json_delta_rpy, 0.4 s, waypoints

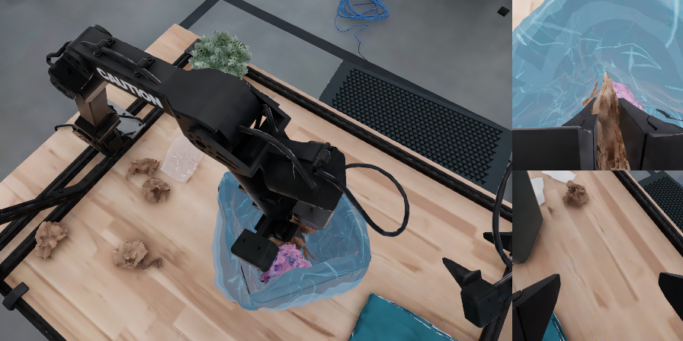R 153 -271 194, 30 60 -74, 89 -45 0, 79. L 24 -38 223, 2 -48 -88, -100 -5 0, 12. Camera -110 -60 710, 33 25 -91, 57 -82 -1

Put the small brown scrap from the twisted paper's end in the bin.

{"right": {"rotation": {"roll": 0.0, "pitch": 0.1, "yaw": 0.0}, "grip": 1.00}, "left": {"position": {"x": -2.5, "y": -6.8, "z": -11.1}, "rotation": {"roll": 0.1, "pitch": 0.0, "yaw": -0.3}, "grip": 0.12}}
